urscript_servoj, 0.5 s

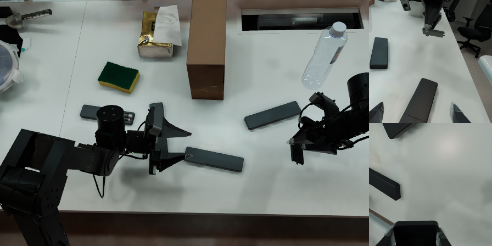R joints -3 103 70 -61 -36 3, 313 -214 87, -2 60 -80, -12 -79 -60, 37. L joints -14 111 40 46 74 14, 309 55 89, 1 -99 -12, -97 -4 22, 56. Camera -1 4 864, 43 7 -90, 3 -100 -6
servoj([-0.0507, 1.8020, 1.2223, -1.0566, -0.6291, 0.0531]) # right
rq_move(144) # right
servoj([-0.2368, 1.9397, 0.7008, 0.8038, 1.2931, 0.2409]) # left
rq_move(89) # left

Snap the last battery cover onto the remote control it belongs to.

servoj([0.1806, 1.7978, 0.9177, -0.2069, -1.1715, -0.4347]) # right
rq_move(177) # right
servoj([-0.2333, 2.0696, 0.6694, 1.3884, 1.3432, 0.0412]) # left
rq_move(87) # left
